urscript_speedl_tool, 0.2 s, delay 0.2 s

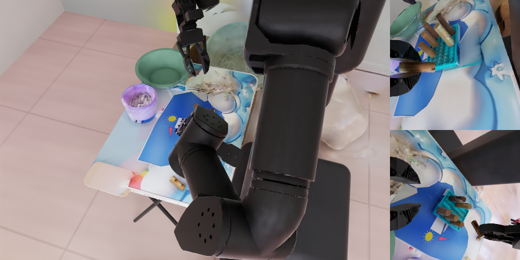R 16 792 877, 26 68 -68, -93 0 -36, 34. L -19 809 608, -15 81 57, -49 44 -75, 18. Camera 892, 0 79 62, 100 0 0

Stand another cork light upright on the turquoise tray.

speedl(in_tool([0.000, 0.000, 0.000, 0.00, 0.00, 0.00]), a=5) # right
rq_move(165) # right
speedl(in_tool([0.037, -0.084, -0.012, -0.13, -0.70, 0.98]), a=5) # left
rq_move(255) # left
